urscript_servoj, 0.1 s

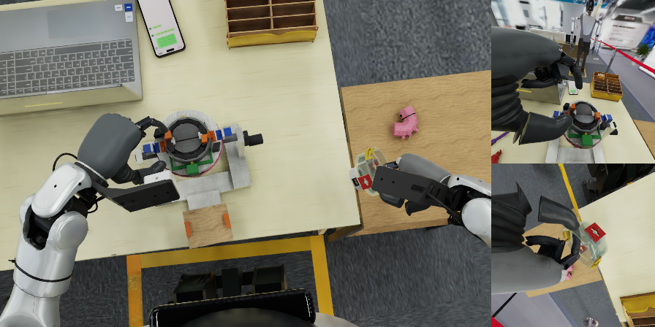R joints -4 -67 37 -102 -13 14 9, 283 -316 154, -16 67 -72, 89 -23 -40, 3, tips 63 101 100, 62 112 138, 46 91 76, 21 106 83, 1 113 79. L joints -14 5 -21 -108 -52 -33 0, 375 71 308, 15 -60 -78, -92 20 -33, 46, tips 61 -98 111, 58 -145 126, 32 -104 59, 13 -114 66, -8 -116 61. Camera 140 -43 1233, 20 -2 -98, -12 -99 0
servoj([-0.0749, -1.1728, 0.6375, -1.7834, -0.2241, 0.2365, 0.1522]) # right
rq_move(247) # right
set_thumb([0.063, 0.101, 0.100]) # right
set_index([0.062, 0.112, 0.138]) # right
set_middle([0.046, 0.091, 0.076]) # right
set_ring([0.021, 0.106, 0.083]) # right
set_little([0.001, 0.113, 0.079]) # right
servoj([-0.2507, 0.0840, -0.3682, -1.8915, -0.9032, -0.5785, -0.0052]) # left
rq_move(143) # left
set_thumb([0.061, -0.098, 0.111]) # left
set_index([0.058, -0.145, 0.126]) # left
set_middle([0.032, -0.104, 0.059]) # left
set_ring([0.013, -0.114, 0.066]) # left
set_little([-0.008, -0.116, 0.061]) # left

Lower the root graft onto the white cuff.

servoj([-0.1136, -1.0821, 0.6303, -1.8310, -0.3829, 0.2901, 0.1844]) # right
rq_move(255) # right
set_thumb([0.063, 0.101, 0.101]) # right
servoj([-0.2394, 0.0993, -0.3900, -1.9103, -0.8831, -0.5016, -0.1148]) # left
rq_move(118) # left
set_thumb([0.061, -0.094, 0.113]) # left
set_index([0.059, -0.148, 0.127]) # left
